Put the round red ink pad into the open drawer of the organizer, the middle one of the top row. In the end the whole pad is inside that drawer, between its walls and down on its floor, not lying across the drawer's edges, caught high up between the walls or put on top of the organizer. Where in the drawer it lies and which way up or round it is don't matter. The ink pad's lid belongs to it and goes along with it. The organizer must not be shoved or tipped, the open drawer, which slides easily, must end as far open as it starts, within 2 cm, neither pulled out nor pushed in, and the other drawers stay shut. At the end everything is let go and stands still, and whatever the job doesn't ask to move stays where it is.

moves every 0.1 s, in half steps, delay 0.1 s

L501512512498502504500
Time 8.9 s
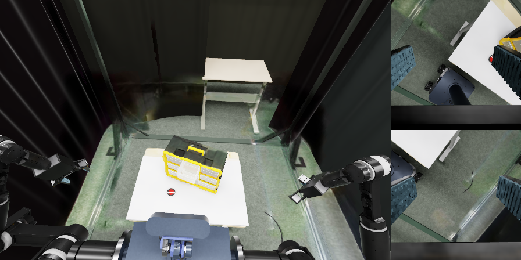C547 R621699346501596527579483559085 L374694359503595532580479555085

L505524524496504508500
L510546546497506514500
L511566562495510520500
L517584567493514522500
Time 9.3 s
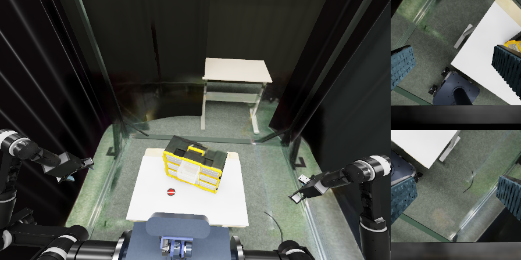C547 R621699346501596527579483559085 L375702368495595530584488553085

L523596567493518522500
L531602561493522522500
L535606557493524520500
L540608546493526518500
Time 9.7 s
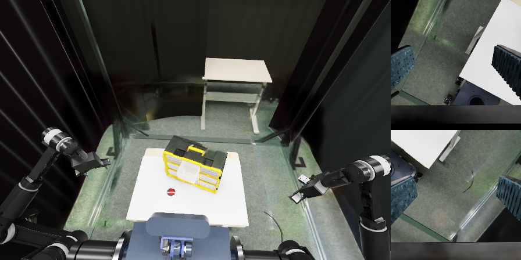C547 R621699346501596527579483559085 L380723382483595527591504540085

L548610540493528514500
L555610532492530510500
L561610523492532510500
L567606517494532508500
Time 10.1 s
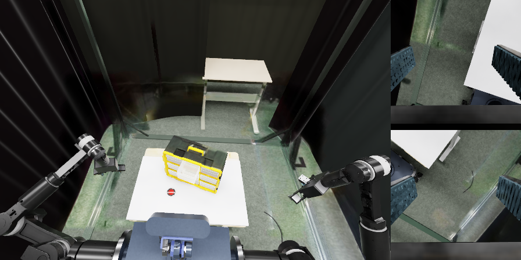C547 R621699346501596527579483559085 L391745390480594527597515519085

L571606511494532504500
L574606503492532500500
L578602496492530500500
L582600490494530498500
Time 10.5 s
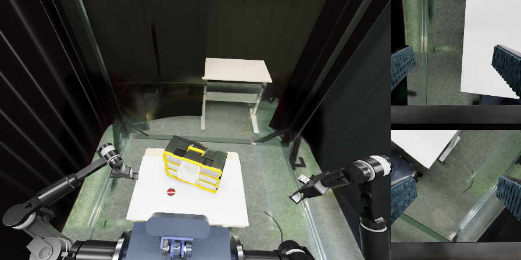C547 R621699346501596527579483559085 L406767392484595528598518496085

L585598484494530496500
L589590482494530494500
L593588478494530494500
L595586476496528492500
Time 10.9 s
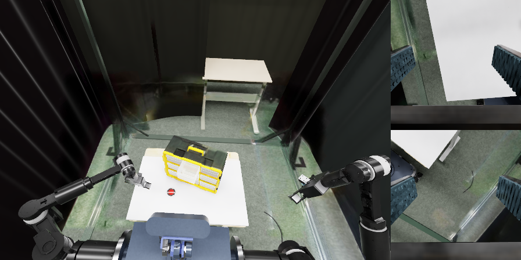C547 R621699346501596527579483559085 L424786390493596527596514474085

L601584471496528490500
L601576477496526490500
L607572481495524488500
L604564495497522488500
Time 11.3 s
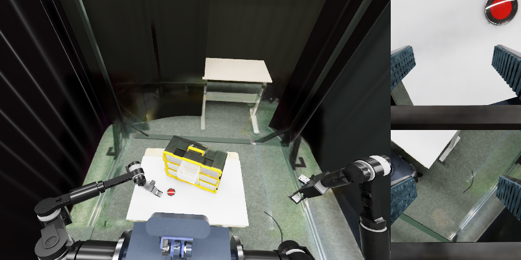C547 R621699346501596527579483559085 L445802387505597525590506456085

L600556507497520488500
L581536524500514492500
L562522539502508494500
L541512532502504496500
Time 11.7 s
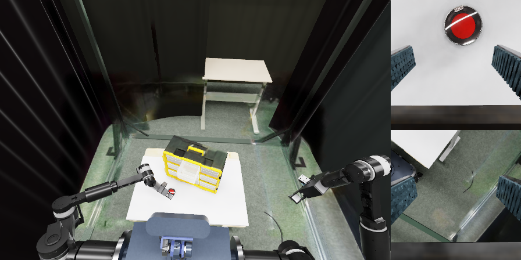C547 R621699346501596527579483559085 L461810394514596525585502447085

L523504521
L512502505
L506504496
L506504494
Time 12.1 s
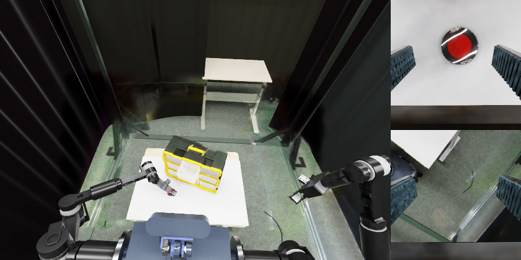C547 R621699346501596527579483559085 L464811397514596525585501447085

L506502494
L504502494
L504504494
L504502496
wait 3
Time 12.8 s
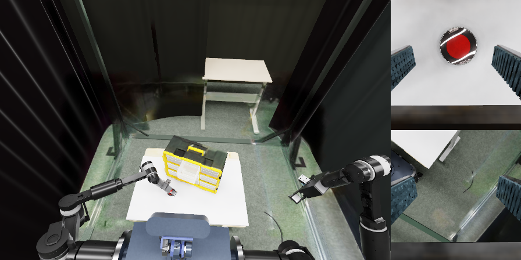C547 R621699346501596527579483559085 L464811397514596525585501447085

L504512500
L510522500
L512532501500502498500
L512538505
L510538506500500500495
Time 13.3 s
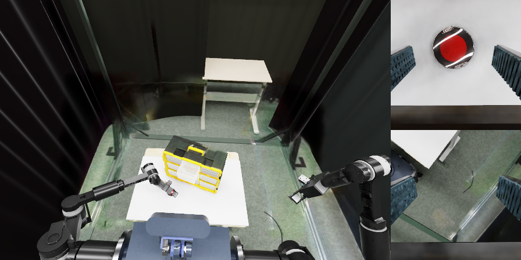C547 R621699346501596527579483559085 L466817397516596525584500446085

L508534506500500500495
L506522506500500500492
L504514504500500500494
L502508500500500500492
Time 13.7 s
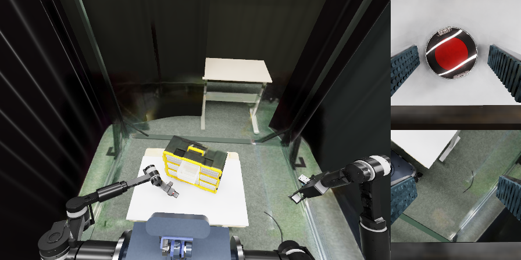C547 R621699346501596527579483559085 L468822398516596525584500446076

L500502500500500500492
L500500500500500500492
L502500500500500500492
L500500500500500500492
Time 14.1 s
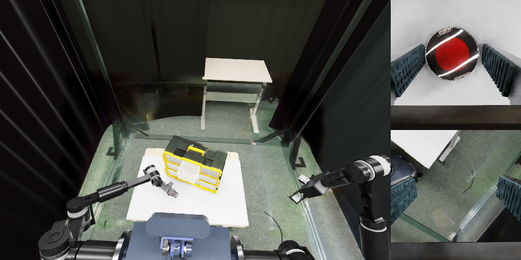C547 R621699346501596527579483559085 L468823398515596525584500446063

L500500500500500500492
L500502500500498500492
L500500500500498500495
L498500502500500500495
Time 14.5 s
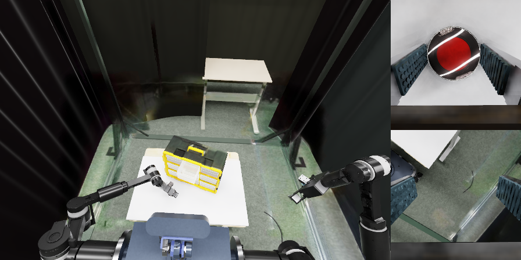C547 R621699346501596527579483559085 L468822398515596525584500446061

L500500502500500500506
L495492488
L489482476
L484458459500498498500
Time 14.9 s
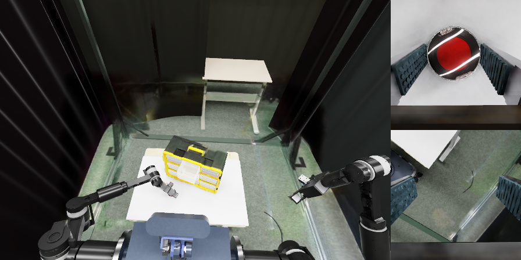C547 R621699346501596527579483559085 L468821395516596524584500446061

L483440445498496496500
L489420440
L491404444498496498500
L496396454498492498500
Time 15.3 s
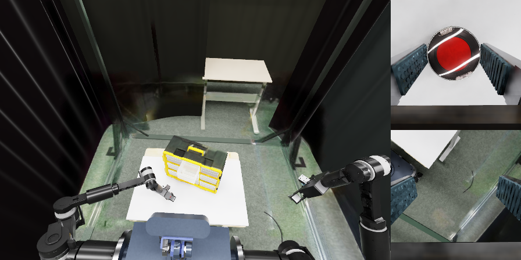C547 R621699346501596527579483559085 L465804383517596524585497448061

L500392458498492498500
L502390466498492500500
L503390474498492502500
L509386486498492504500
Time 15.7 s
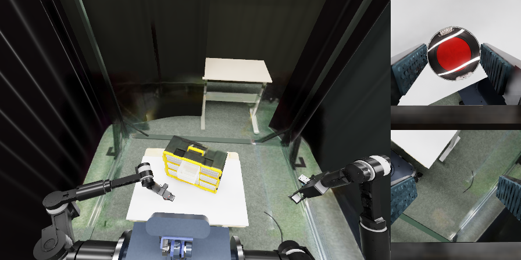C547 R621699346501596527579483559085 L465781375516596523589496454061

L514382497498492506500
L520388507496494506500
L529388521498494506500
L543396530498494504500
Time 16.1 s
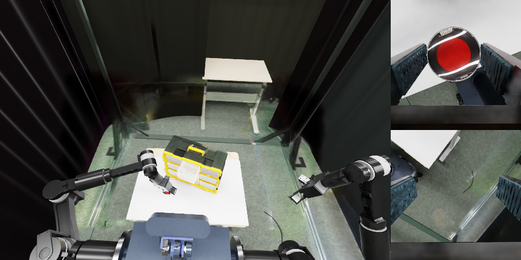C547 R621699346501596527579483559085 L469757376510597521591499460061

L554404536498494504500
L564420549498496502500
L573432557498498500500
L575458561498498500500
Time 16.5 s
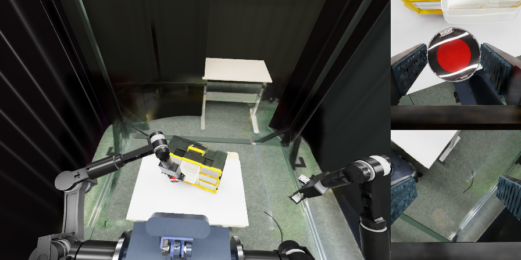C547 R621699346501596527579483559085 L482738387508598520593500463061

L575482567
L563508557
L546526548498498500500
L527526531
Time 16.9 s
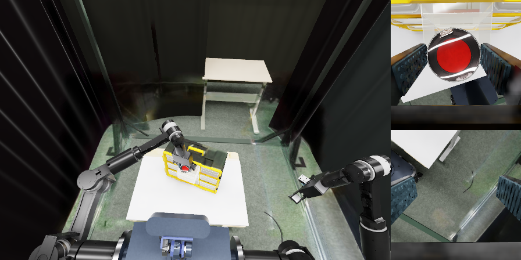C547 R621699346501596527579483559085 L495738399508598518593499463061

L515520515
L506510508
hold
hold
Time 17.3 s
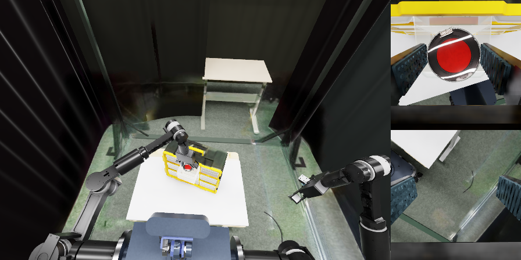C547 R621699346501596527579483559085 L497741402508598518593499464061

hold
L500508502
L500514504
L500524504
L500530504
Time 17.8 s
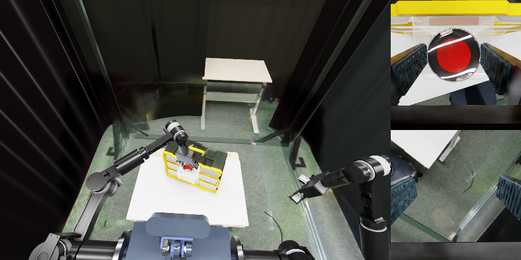C547 R621699346501596527579483559085 L497744402508598518593499464061

L500532502
L500532500
L498532500
L498532500
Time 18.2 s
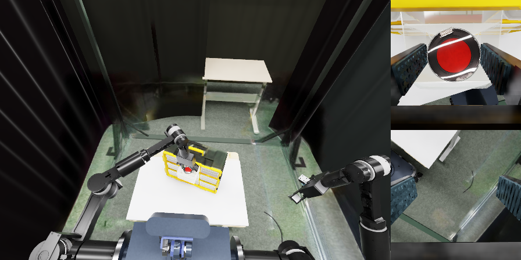C547 R621699346501596527579483559085 L497751402508598518593500463061

L500532500
L500532500
L500530500
L500530500
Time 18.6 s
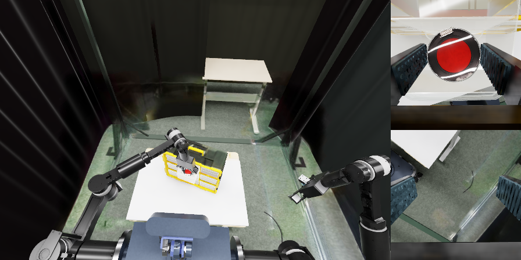C547 R621699346501596527579483559085 L497758402508598518593500463061

L500528500
L500528500
L500520500
L500512498
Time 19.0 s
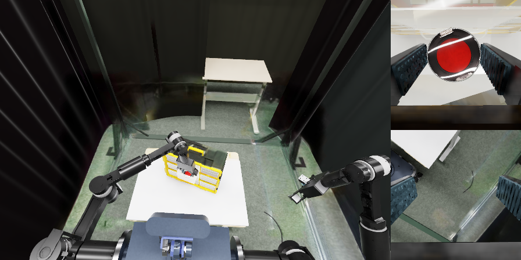C547 R621699346501596527579483559085 L497763403508598518593500463061

L500504498
hold
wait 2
L500500500500500502514
L500500500500500502509
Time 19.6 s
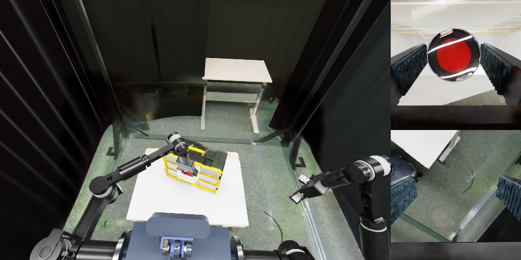C547 R621699346501596527579483559085 L497764403507598518593500464063

L500500500500500500507
hold
hold
hold
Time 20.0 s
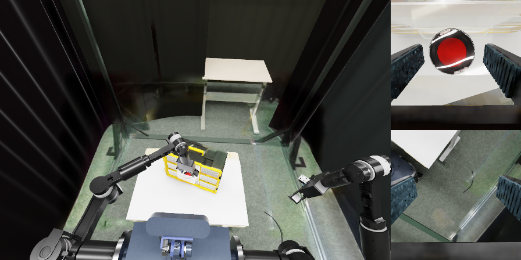C547 R621699346501596527579483559085 L497764402507598518593500463069

L500490500
L500482498
L498464498
L498448496
L498436494
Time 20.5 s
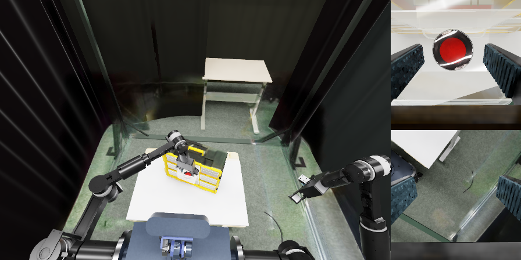C547 R621699346501596527579483559085 L497757402507598518593500464069

L498432492
L495430488500500500516
L493430486500500500516
L491438478500500500513
